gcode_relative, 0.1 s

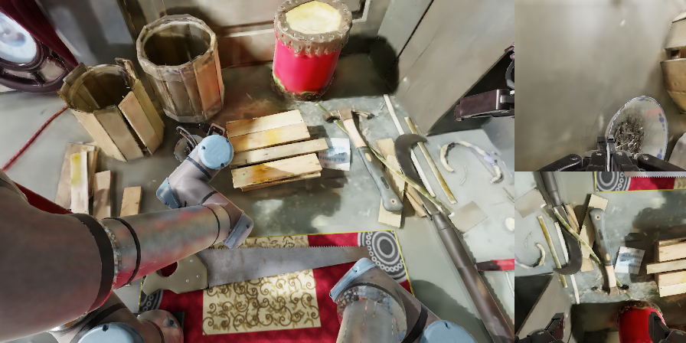R 371 -349 425, 49 1 -87, 0 100 1, 88. L 515 228 28, 42 35 -84, 64 54 54, 3. Camera 93 21 779, 44 2 -90, -1 -100 -2

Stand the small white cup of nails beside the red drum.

T2 G91 G1 X-0.1 Y-0.5 Z9.3 A0.0 B0.0 C0.0 S0.5
